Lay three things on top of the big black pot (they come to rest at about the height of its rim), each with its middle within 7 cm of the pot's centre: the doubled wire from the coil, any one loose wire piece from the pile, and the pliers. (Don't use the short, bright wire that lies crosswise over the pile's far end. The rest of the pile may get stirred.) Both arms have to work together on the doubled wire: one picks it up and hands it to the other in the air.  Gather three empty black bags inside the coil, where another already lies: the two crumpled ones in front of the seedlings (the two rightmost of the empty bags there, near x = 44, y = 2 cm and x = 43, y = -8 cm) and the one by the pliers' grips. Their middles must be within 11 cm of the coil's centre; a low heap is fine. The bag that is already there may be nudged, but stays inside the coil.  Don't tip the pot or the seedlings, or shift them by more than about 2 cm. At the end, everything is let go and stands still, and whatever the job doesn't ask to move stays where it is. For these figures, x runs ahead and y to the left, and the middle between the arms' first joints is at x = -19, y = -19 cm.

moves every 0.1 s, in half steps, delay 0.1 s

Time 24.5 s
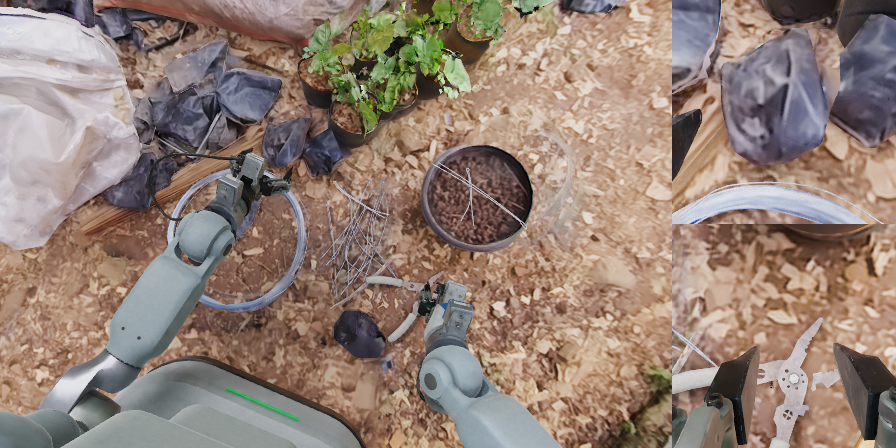C583 R554772247513588546594503467043e588651155 L464770325531568566591499458101e394706198

R489564473487532503500 L501530524489490504500e512502546
R489558473490524502500 L498530524492490501500e498500550
R488546477496516502500 L499526523496494505500
R498538477497512500500e485528496 L503522515497496503500
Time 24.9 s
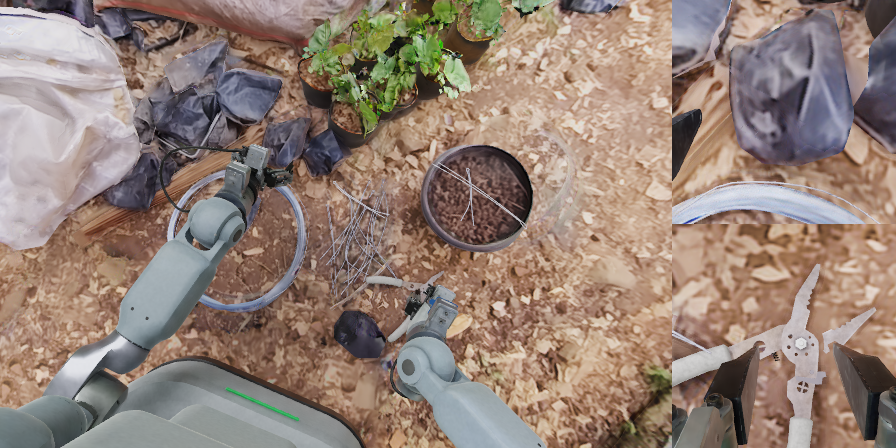C583 R552783241519591537587502451043e585660159 L463776329525573564593499464101e396707205

R496522489499506502500e489520494 L505512509e487496528
R498518490499504502500 L505510507497498500500e479494532
R498518490499506502500 L502508510
R493518489497506500500 L506506508499498502500
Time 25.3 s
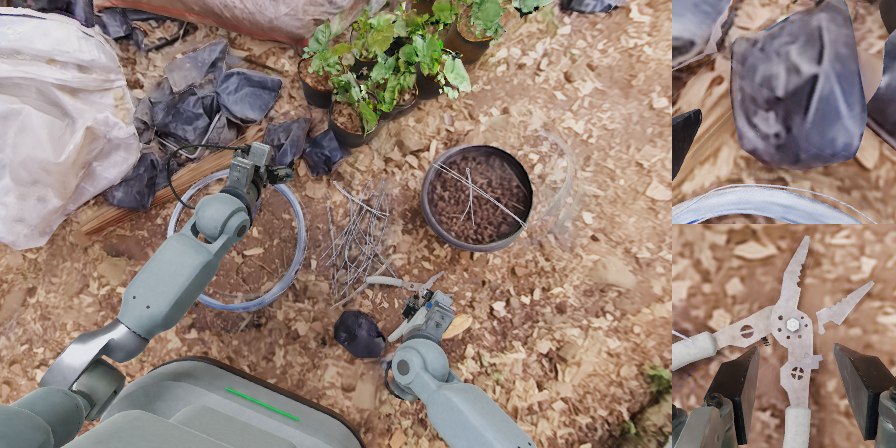C583 R551788239519592535585502447043e583663159 L464779331524574563594499466101e395706210

R495514491 L502508507
R495512493499504502500 L506506505e479492532
R499514492 L505506507498498499500e471490538
R498514493499504502500 L501504508
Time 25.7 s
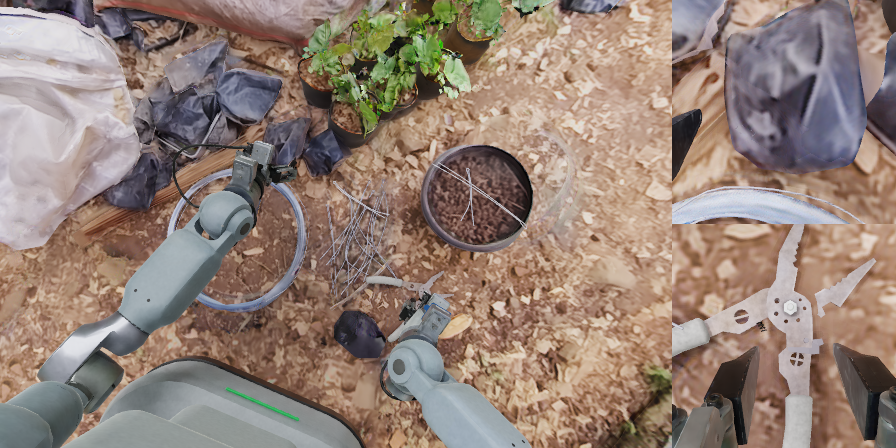C583 R550790237520592533583502445043e582665159 L463781332523575563595498468101e394706213

R498512493 L506504505
R497506497 L502502504
L503500503e494496513
L505498504e494496513
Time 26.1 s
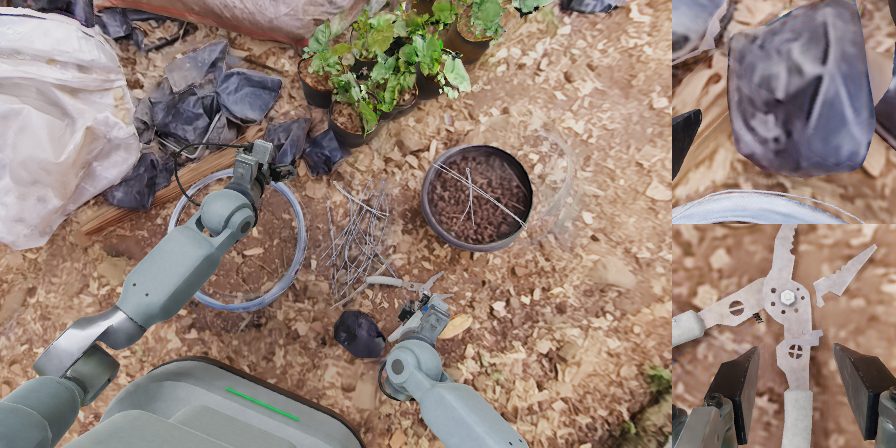C583 R550792236520593532583502444043e581666159 L464782332523575562595498468101e393705216

L502496504
L503496503
L502496501
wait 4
R500506500 L501502506
R500512500 L501506511
